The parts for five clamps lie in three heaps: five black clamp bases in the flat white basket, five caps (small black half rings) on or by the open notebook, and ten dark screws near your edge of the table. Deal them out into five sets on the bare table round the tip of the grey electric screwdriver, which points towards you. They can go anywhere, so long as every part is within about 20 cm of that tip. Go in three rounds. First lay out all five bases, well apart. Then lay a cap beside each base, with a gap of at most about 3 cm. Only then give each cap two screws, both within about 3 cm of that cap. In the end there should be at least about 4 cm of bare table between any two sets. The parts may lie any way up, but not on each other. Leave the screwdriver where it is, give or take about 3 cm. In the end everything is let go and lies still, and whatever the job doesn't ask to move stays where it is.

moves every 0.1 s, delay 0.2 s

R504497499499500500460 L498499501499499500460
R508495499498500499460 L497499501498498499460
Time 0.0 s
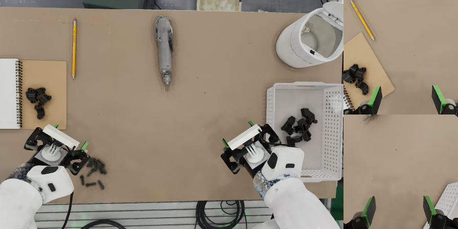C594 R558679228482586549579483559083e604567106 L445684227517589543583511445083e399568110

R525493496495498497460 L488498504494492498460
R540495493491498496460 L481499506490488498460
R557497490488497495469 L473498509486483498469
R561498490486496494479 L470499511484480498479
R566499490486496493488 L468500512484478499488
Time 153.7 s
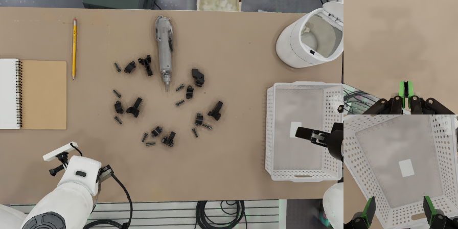C594 R609674224500600500595500470083e606567111 L460689198500600500587500550005e403568110

L507500540500503500495
L510501559500503501495
L512502563500504501495
L513499566500504501495
L512498565499504500495
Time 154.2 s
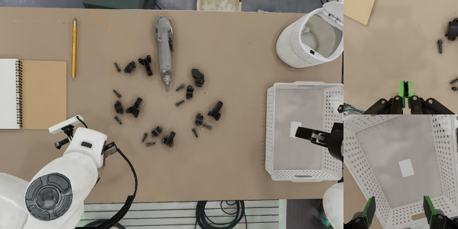C594 R609674224500600500595500470083e606567111 L464690216501600500589499546005e408570125

L513498565500504501495
L514499566500503501495
L514500565500503501495
L512499566499504500495
L512498565499504500495
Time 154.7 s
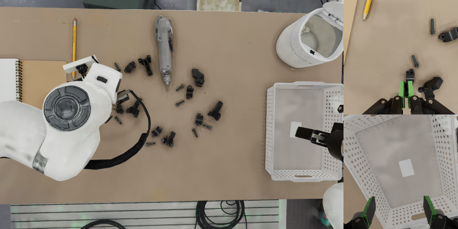C594 R609674224500600500595500470083e606567111 L471690250500600501592500540005e418582151

L513498563500504500495
L511503549
L507508537500501501495
L503517519
L501522509
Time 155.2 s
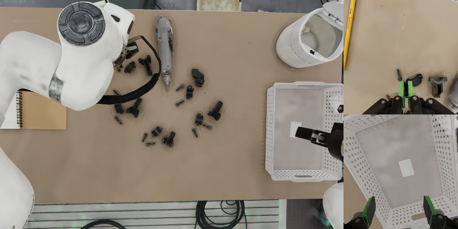C594 R609674224500600500595500470083e606567111 L477692280501600500594499534005e425604172

L500523501
L499518501
L499510501
L499505501
L499500501500500500514
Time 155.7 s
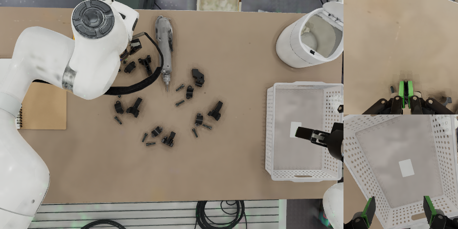C594 R609674224500600500595500470083e606567111 L478702283500600500594500534005e427612176

L499500501500500500510
L499500501500500500510
hold
hold
L499499501
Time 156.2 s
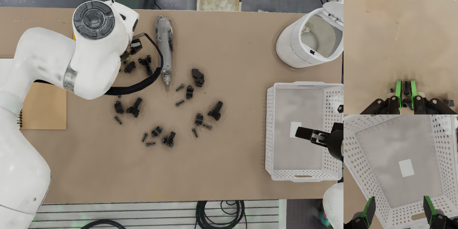C594 R609674224500600500595500470083e606567111 L478703283500600499594500534015e428612177

L499499501
L500492500
L500485500
L493460490500500500540
L485440482500500500540
L469435463500500500540
L459447451499500500540
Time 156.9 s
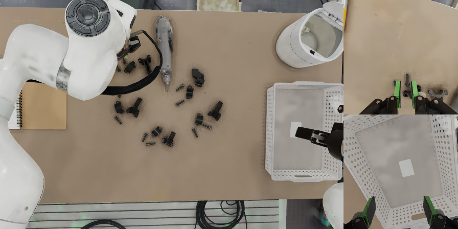C594 R609674224500600500595500470083e606567111 L476692282500600500594500534022e426607173

L454477444500500499540
L454493445501500499539
L454504444501500499530
L455503445500500499522
L459500450500500500513
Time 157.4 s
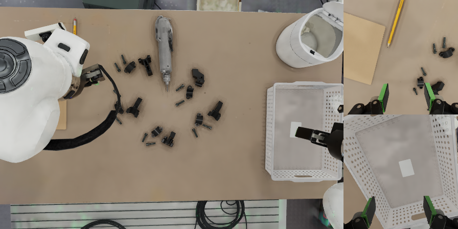C594 R609674224500600500595500470083e606567111 L454673257500600499594501534066e413579148

L464501456
L479501473
L488501486
L498501497
L499502499
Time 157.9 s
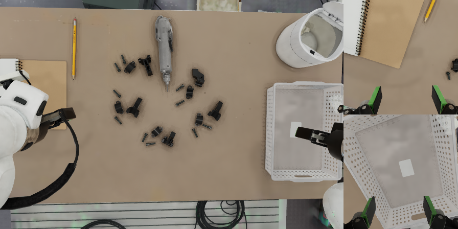C594 R609674224500600500595500470083e606567111 L437673236500600499594501534083e404570127

hold
hold
hold
hold
hold
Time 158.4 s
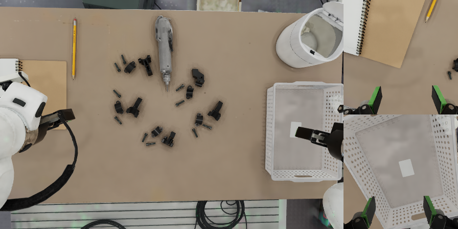C594 R609674224500600500595500470083e606567111 L436673235499600499594501534083e404570126

hold
hold
hold
hold
hold
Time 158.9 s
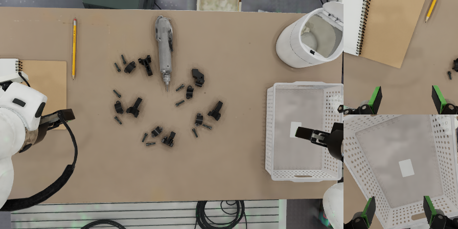C594 R609674224500600500595500470083e606567111 L436673235500600500594500534083e404570126

hold
hold
hold
hold
hold
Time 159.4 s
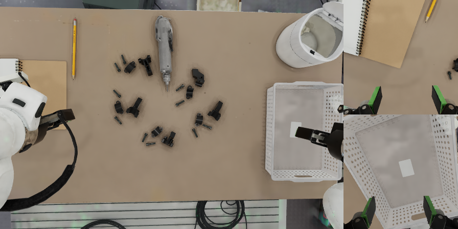C594 R609674224500600500595500470083e606567111 L436673235500600500594500534083e404570126

done
